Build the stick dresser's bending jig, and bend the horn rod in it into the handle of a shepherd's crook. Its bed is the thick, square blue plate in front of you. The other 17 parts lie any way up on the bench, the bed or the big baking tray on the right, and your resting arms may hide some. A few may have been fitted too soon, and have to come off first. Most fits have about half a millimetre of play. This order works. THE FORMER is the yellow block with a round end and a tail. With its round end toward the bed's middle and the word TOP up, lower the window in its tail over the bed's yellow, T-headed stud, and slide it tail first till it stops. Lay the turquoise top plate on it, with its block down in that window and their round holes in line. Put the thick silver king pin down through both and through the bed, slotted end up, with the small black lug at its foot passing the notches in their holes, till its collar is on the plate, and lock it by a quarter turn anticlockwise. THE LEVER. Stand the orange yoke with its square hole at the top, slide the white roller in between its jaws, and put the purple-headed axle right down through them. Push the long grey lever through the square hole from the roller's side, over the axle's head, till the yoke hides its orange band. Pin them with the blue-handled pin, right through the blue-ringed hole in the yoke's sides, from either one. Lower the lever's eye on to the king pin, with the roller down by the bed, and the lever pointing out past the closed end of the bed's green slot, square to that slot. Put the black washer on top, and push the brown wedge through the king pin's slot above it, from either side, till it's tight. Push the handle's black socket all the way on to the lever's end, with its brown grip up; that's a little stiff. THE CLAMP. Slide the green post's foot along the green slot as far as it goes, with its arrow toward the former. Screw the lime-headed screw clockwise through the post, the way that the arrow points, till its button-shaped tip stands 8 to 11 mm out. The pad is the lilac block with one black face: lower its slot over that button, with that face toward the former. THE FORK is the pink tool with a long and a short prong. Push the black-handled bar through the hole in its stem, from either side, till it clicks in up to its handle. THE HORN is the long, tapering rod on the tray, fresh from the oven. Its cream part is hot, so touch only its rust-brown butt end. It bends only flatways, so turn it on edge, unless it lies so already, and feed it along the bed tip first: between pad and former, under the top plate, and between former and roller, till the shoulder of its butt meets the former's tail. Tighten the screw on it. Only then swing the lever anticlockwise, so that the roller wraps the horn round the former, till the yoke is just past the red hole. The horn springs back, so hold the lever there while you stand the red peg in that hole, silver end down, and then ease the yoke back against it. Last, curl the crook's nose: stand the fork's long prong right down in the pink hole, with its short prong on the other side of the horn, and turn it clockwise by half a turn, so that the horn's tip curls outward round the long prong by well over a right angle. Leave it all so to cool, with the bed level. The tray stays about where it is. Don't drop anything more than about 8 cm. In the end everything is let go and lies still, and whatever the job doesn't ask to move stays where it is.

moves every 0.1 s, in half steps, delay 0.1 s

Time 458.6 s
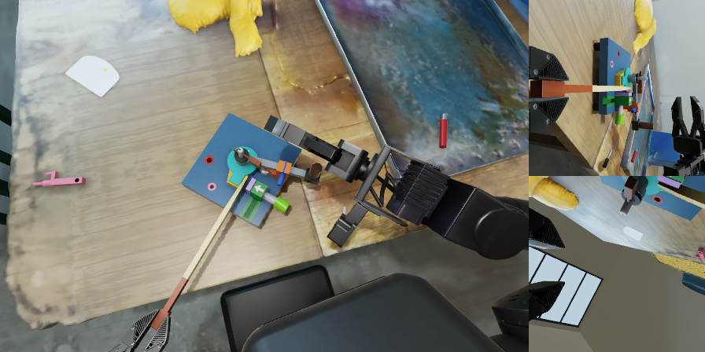C572 R503615311416510553468411467039e640609253 L452655230547526584587498451019e411572145

L500512500
L500512500
L502508500
L502508500
L500510500
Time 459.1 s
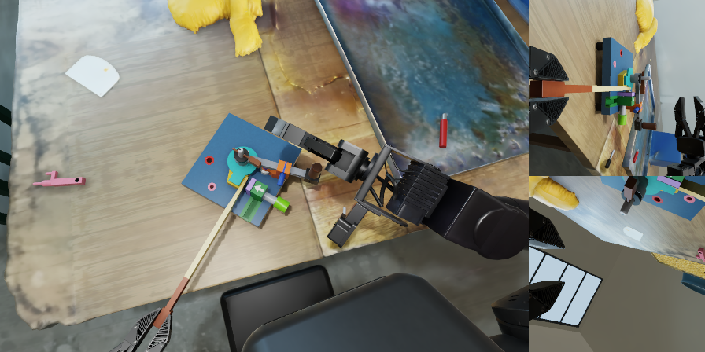C572 R503615311416510553468411467039e640609253 L453658230547526584587498451019e410574145

L500508498
L500506498
L500506500
L502506500
L502506500
